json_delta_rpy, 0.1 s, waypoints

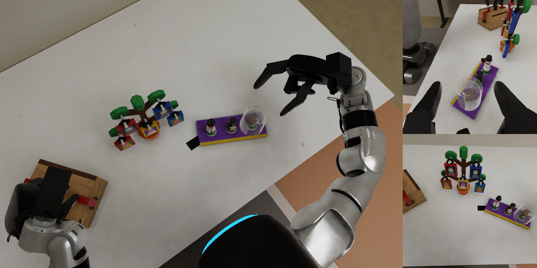R 283 -283 148, -9 86 -50, 99 10 0, 81, tips -5 51 146, -3 147 143, -47 55 75. L 349 244 118, -3 -44 -90, 94 30 -18, 30, tips 12 82 134, 13 130 132, 55 59 67. Camera 116 21 765, 28 -17 -95, -54 -84 -1

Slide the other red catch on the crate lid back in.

{"right": {"position": {"x": -0.5, "y": 0.2, "z": -0.8}, "rotation": {"roll": 0.3, "pitch": -0.2, "yaw": -0.2}, "grip": 0.91, "thumb": {"thumb_x": 0.0, "thumb_y": 0.8, "thumb_z": 0.1}, "index": {"index_x": 0.2, "index_y": -1.1, "index_z": 0.1}}, "left": {"position": {"x": 0.0, "y": 0.1, "z": 0.0}, "rotation": {"roll": 0.0, "pitch": -0.2, "yaw": 0.1}, "grip": 0.36, "thumb": {"thumb_x": -0.1, "thumb_y": 0.4, "thumb_z": -0.1}, "index": {"index_x": -0.2, "index_y": -1.1, "index_z": -0.2}, "middle": {"middle_x": 0.0, "middle_y": 0.0, "middle_z": -0.2}}}
